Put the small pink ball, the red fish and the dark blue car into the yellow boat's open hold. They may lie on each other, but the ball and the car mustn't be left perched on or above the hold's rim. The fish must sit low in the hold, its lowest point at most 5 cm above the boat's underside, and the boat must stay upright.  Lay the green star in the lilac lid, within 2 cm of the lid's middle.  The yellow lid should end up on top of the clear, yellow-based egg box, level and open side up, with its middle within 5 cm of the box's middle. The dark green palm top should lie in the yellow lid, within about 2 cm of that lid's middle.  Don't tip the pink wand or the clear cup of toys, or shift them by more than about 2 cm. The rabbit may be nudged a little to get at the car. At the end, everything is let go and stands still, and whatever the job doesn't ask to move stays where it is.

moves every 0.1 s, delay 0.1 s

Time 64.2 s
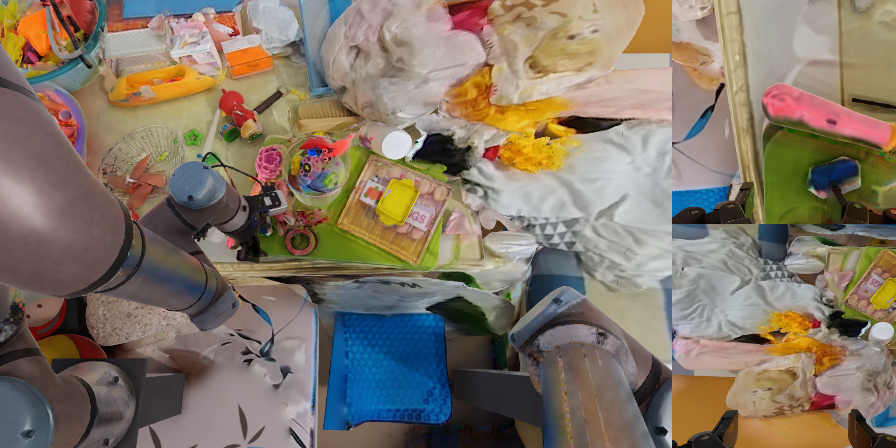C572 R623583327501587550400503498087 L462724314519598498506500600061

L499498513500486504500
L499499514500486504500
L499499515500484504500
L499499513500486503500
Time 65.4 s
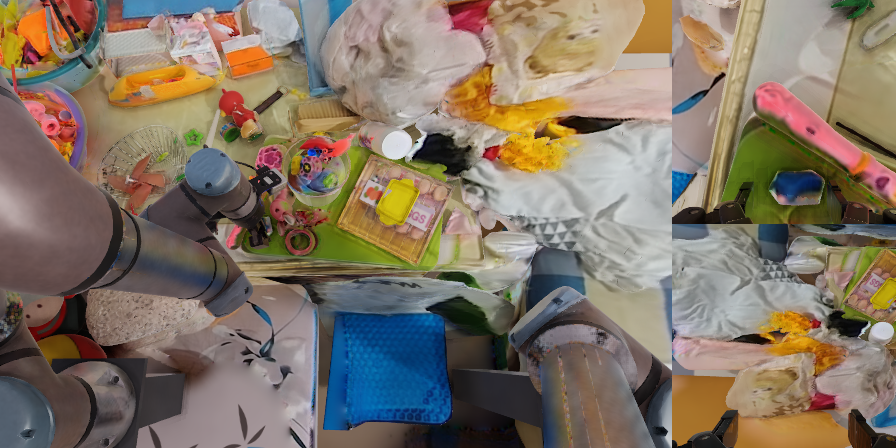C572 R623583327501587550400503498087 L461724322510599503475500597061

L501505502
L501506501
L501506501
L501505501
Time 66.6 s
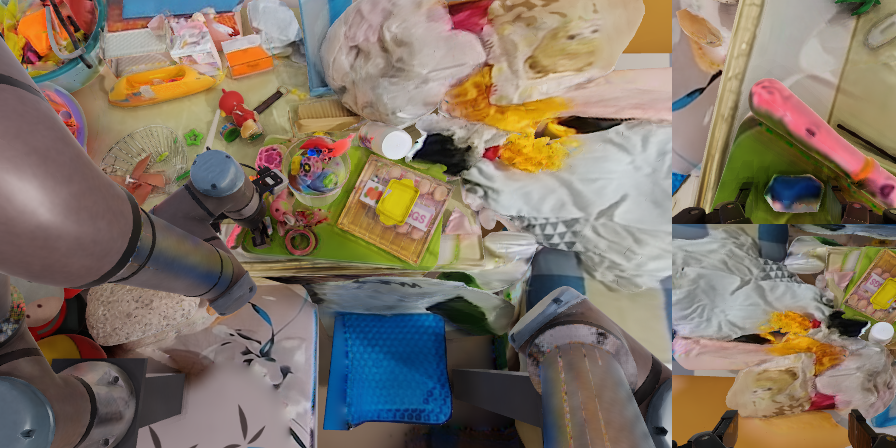C572 R623583327501587550400503498087 L461727323510600503473500596061

L501504501
L501503500
L501502500
hold
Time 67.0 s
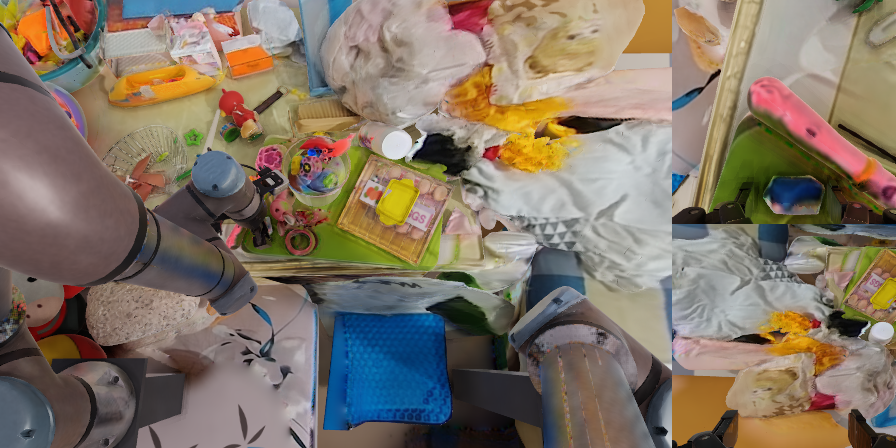C572 R623583327501587550400503498087 L461728323510600503473500596061

hold
hold
L501500500500500500460
L501500501500500500460
L501500501500500500460
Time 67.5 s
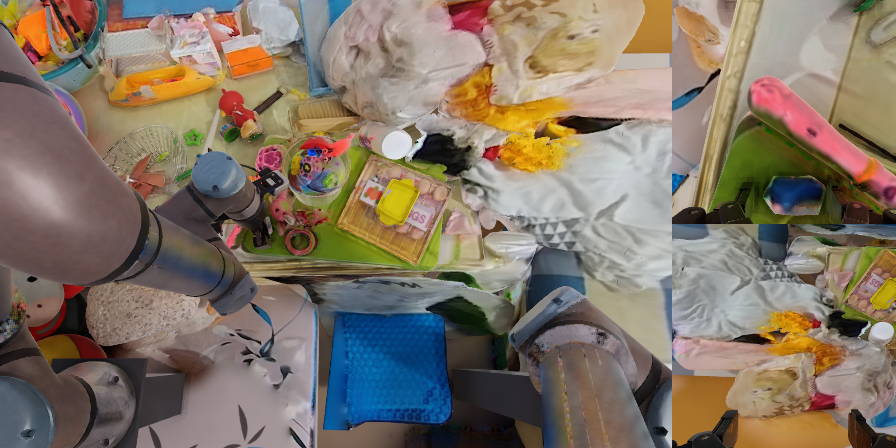C572 R623583327501587550400503498087 L462728323510599503473500596061

hold
L499501500500500500460
L499501499500500500460
L499501499500500500460
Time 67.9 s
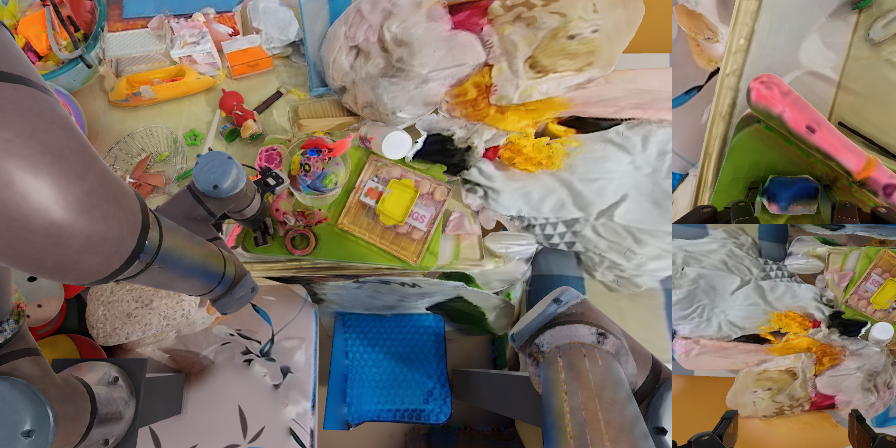C572 R623583327501587550400503498087 L462728323510599503473500596050

hold
hold
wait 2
L496476498
L493452498
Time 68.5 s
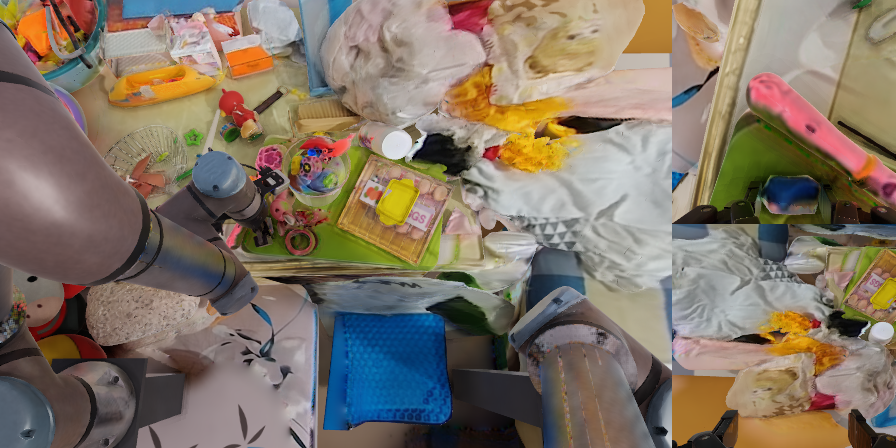C572 R623583327501587550400503498087 L462728323510599503473500596050

L488440507
L482436516
L484452515
L487467512
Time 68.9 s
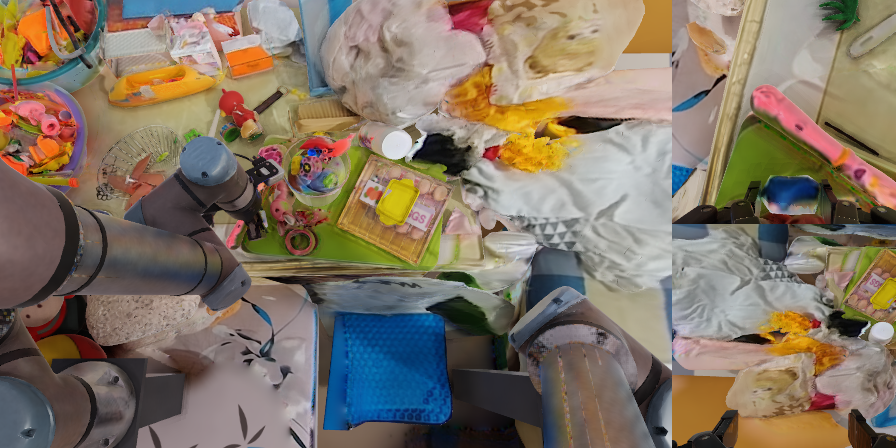C572 R623583327501587550400503498087 L459715325510600503473500596050

L493481507
L496490504
L498495502
L500497501
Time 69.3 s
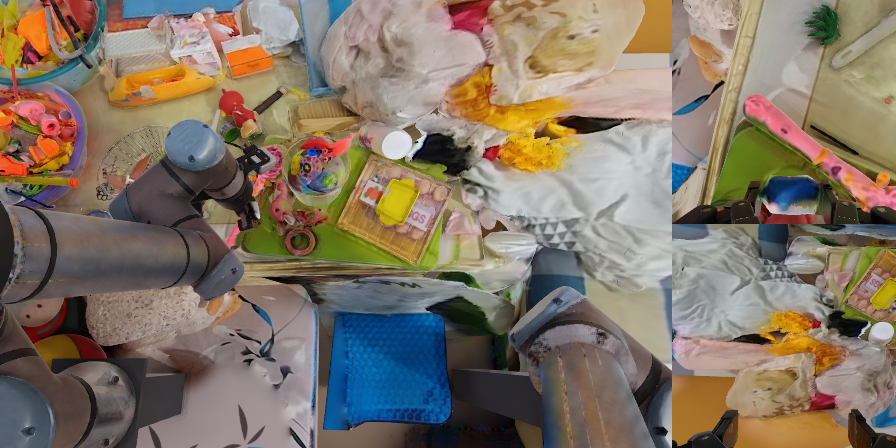C572 R623583327501587550400503498087 L457711327510600503473500596050

L500498501
hold
hold
hold
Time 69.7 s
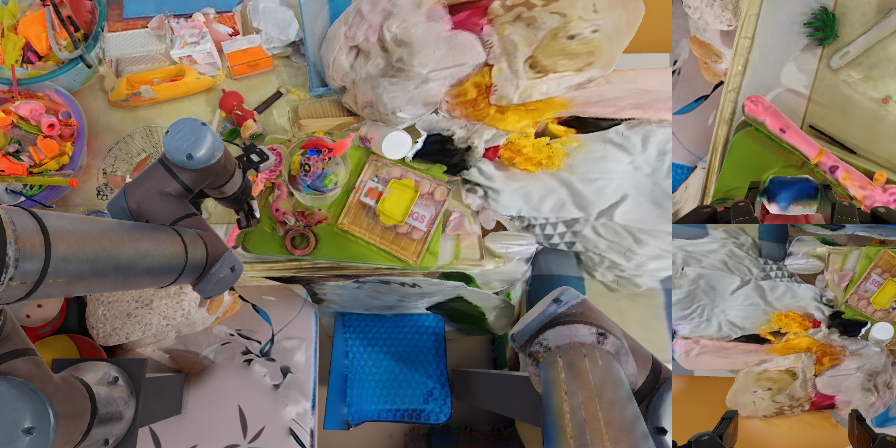C572 R623583327501587550400503498087 L457710327510599503474500596050

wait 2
L500501505500498500490
L499502519500492500490
L496504541500484500490
L490506568499473501490
L480507596499463501490
L465509621499454501490
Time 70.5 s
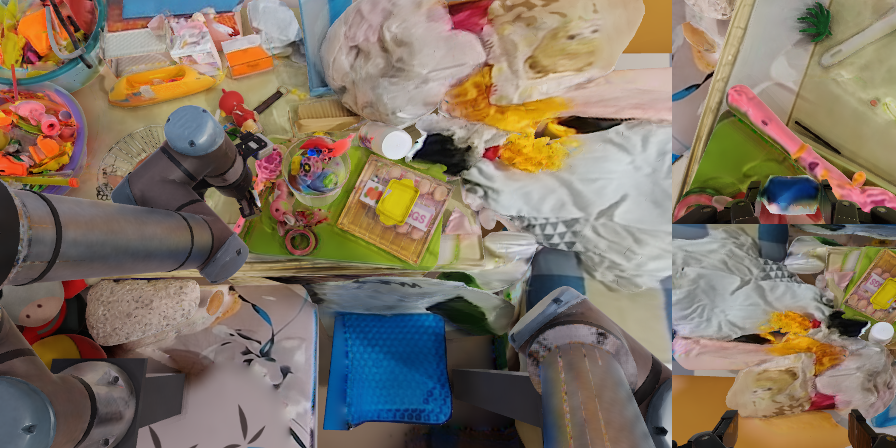C572 R623583327501587550400503498087 L456711338509599504459500591050

L468507600499462501490
L452509613500456501490
L433510622500451500490
L442508599500460500490
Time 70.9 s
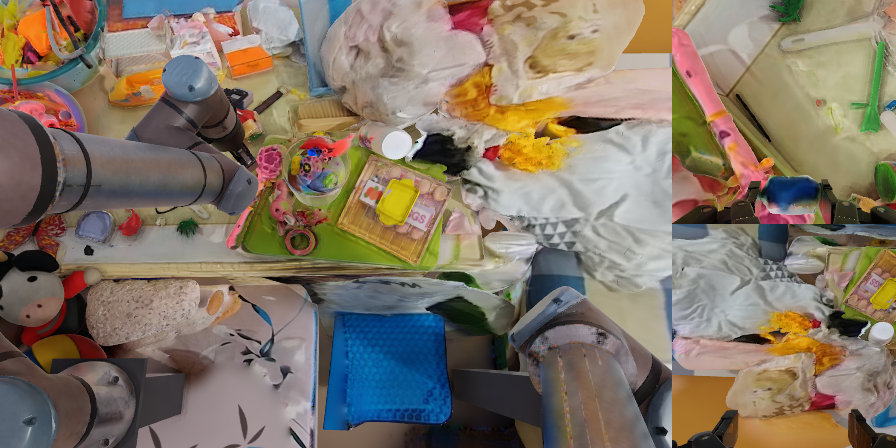C572 R623583327501587550400503498087 L449712362507600506433500574050

L421509609500455500490
L438507579500467500490
L417508589500460500490
L397509595500455500490
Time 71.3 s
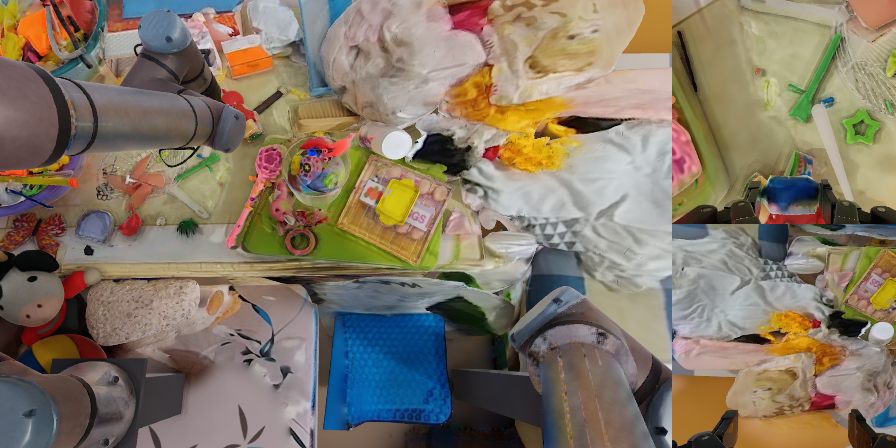C572 R623583327501587550400503498087 L431714389505599509410500543050

L413508576500463500490
L396508577500460500490
L389508571500460500490
L411507553499468501490
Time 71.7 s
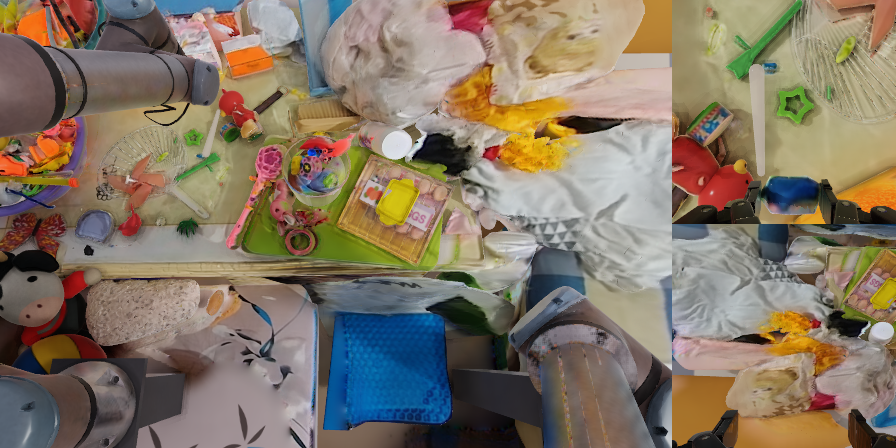C572 R623583327501587550400503498087 L407716409502599510401500511050

L408507548500469501490
L417506538500472500490
L431506529500478500490
L450504519500484500490
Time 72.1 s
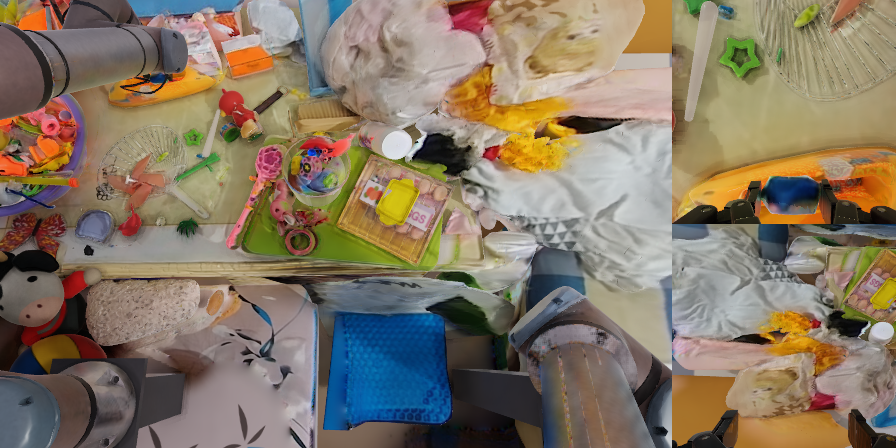C572 R623583327501587550400503498087 L388717420499599510401500488050

L469504511499490500490
L483503505499495500490
L492502502
L496502500
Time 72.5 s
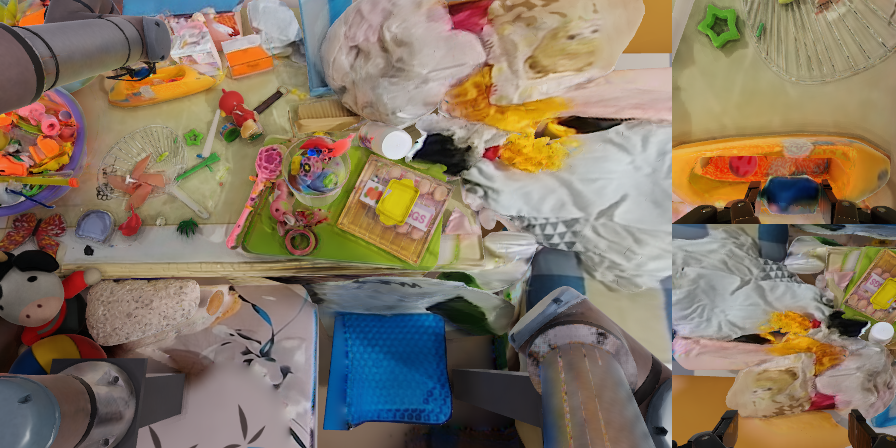C572 R623583327501587550400503498087 L379717423498599510402500478050

L498502500
L499502499
hold
hold
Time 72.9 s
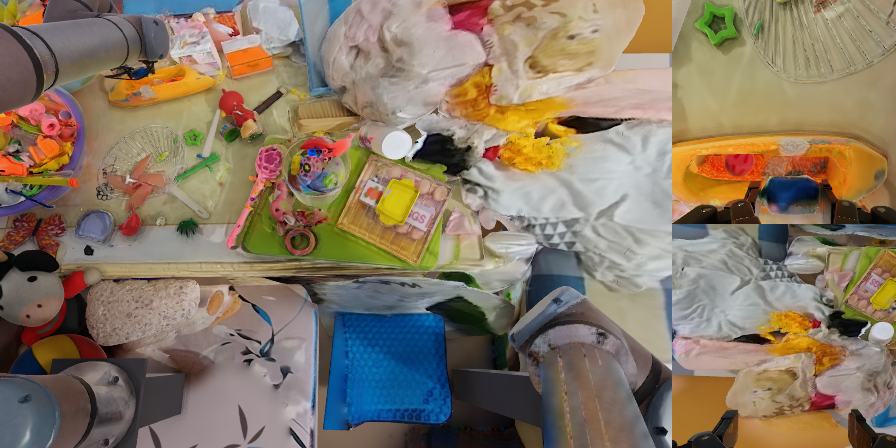C572 R623583327501587550400503498087 L378718423498600510403500477050

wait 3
L501504500
L501508500
L501511500
L501514500
L501515501
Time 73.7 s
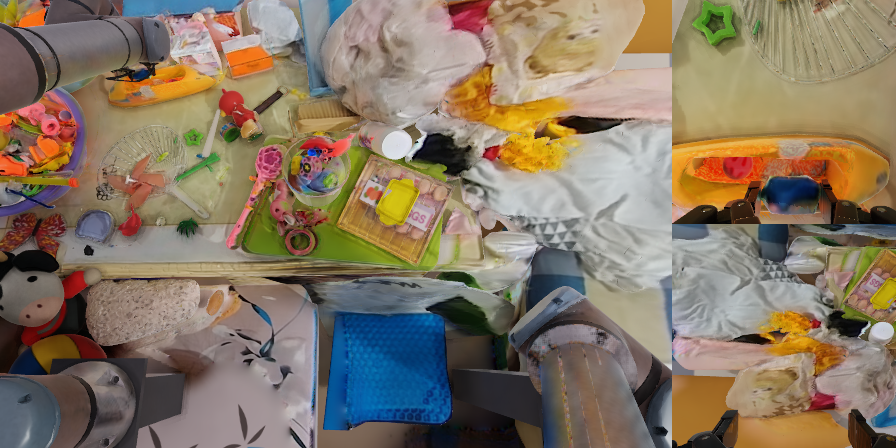C572 R623583327501587550400503498087 L378720423498600509403500477050

L501515501
L501514501
L501511501
L501510501
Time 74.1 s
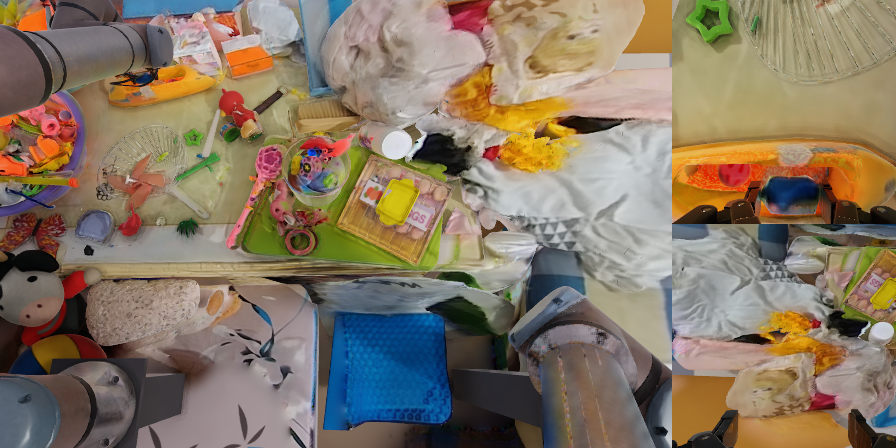C572 R623583327501587550400503498087 L378723423498600509403500477050

L501509501
L501508501
L501508502
L501507502
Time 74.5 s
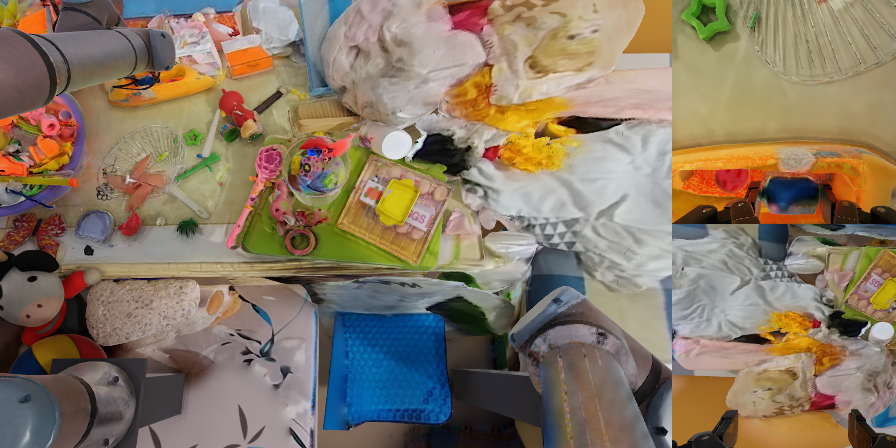C572 R623583327501587550400503498087 L378726423498600509403500477050

L501507502
L501506502
L501506501
L501505501
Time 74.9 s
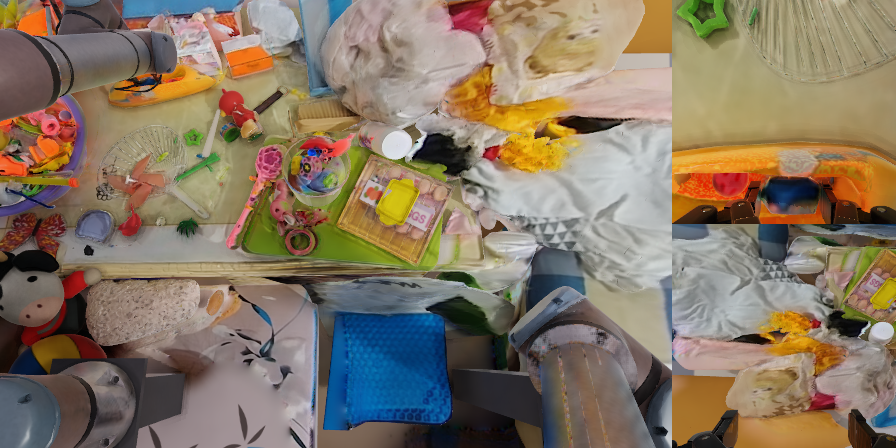C572 R623583327501587550400503498087 L379727423498600509403500477050

L501505501
L501504501
L501504501
L500504502
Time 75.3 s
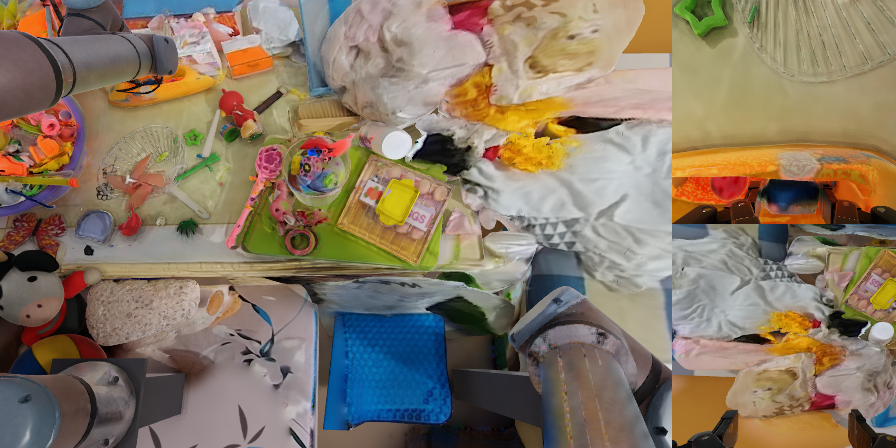C572 R623583327501587550400503498087 L379729423498600509403500477050

L500503502
L500503502
L500503502
L500503501
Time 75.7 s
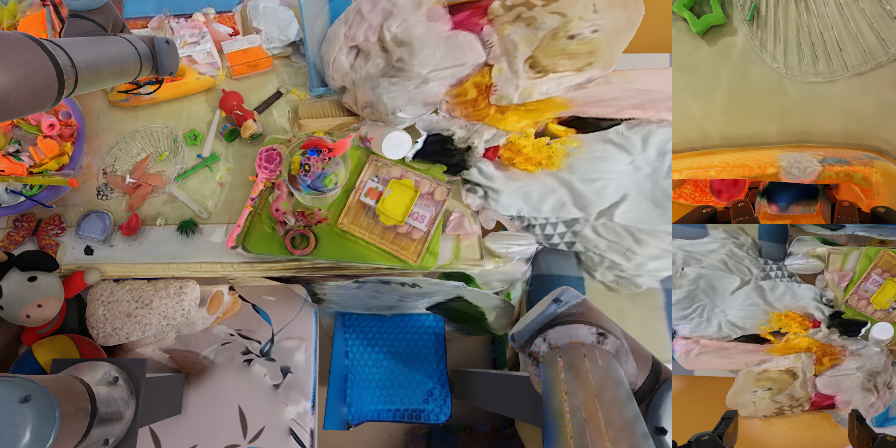C572 R623583327501587550400503498087 L379730423498600509403500477050

L501504501
L501504501
L501503501
L500502501
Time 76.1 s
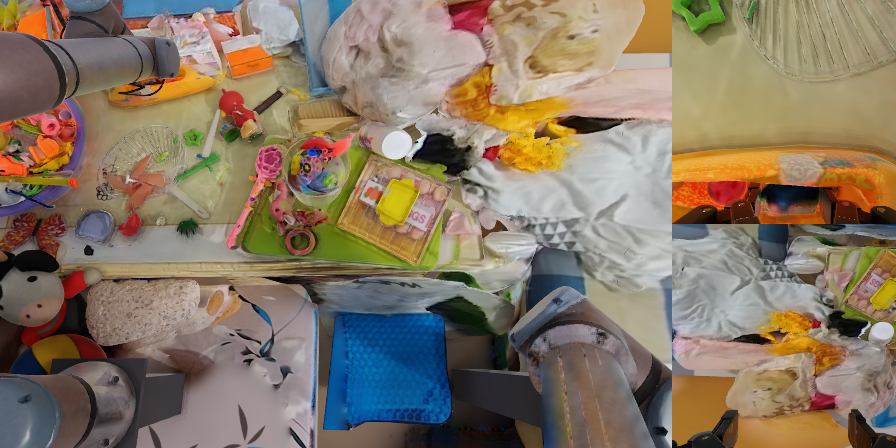C572 R623583327501587550400503498087 L379731423498600509403500477050

hold
hold
hold
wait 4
L500500500500500500514
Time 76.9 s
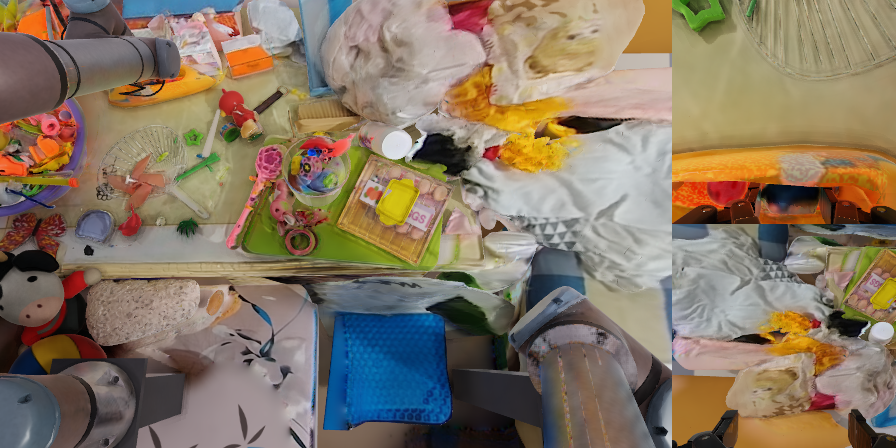C572 R623583327501587550400503498087 L379731423498600510403500477050

L500500500500500500511
L500500500500500500511
L500500500500500500511
L500500500500500500506
